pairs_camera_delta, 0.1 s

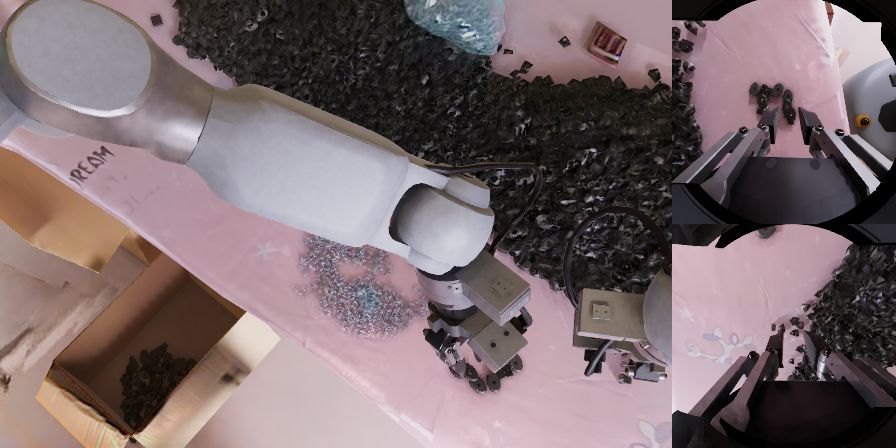R 353 148 894, 16 25 96, 16 -96 22, 29. L 166 174 920, 22 63 74, -76 59 -27, 29. Camera 953, 0 -42 -91

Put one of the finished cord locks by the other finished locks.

R: position x=+0 y=+0 z=+0 rotation rx=+0.0 ry=-0.1 rz=-0.1 grip=+1 | L: position x=+2 y=+4 z=+7 rotation rx=-0.1 ry=+0.0 rz=+0.0 grip=-1
